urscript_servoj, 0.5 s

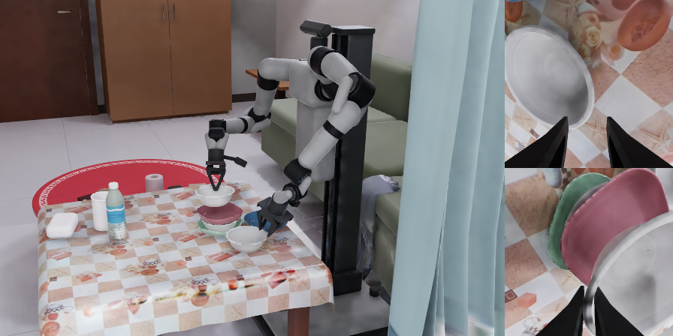R joints -1 39 -28 -131 -57 -29 -78, 366 0 132, 15 39 -91, 31 86 41, 8. L joints -52 78 -90 -99 -52 -22 -7, 293 291 88, 23 -34 -91, -48 78 -41, 32. Camera 881 1759 873, -33 -88 -34, -94 35 0
servoj([-0.0228, 0.6739, -0.4927, -2.2788, -0.9914, -0.5083, -1.3552]) # right
rq_move(231) # right
servoj([-0.9154, 1.3685, -1.5691, -1.7313, -0.9051, -0.3784, -0.1158]) # left
rq_move(163) # left

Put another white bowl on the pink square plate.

servoj([-0.0549, 0.6486, -0.5179, -2.2371, -0.9851, -0.5717, -1.3473]) # right
rq_move(255) # right
servoj([-0.9091, 1.3561, -1.5565, -1.6977, -0.9385, -0.4229, -0.0759]) # left
rq_move(162) # left
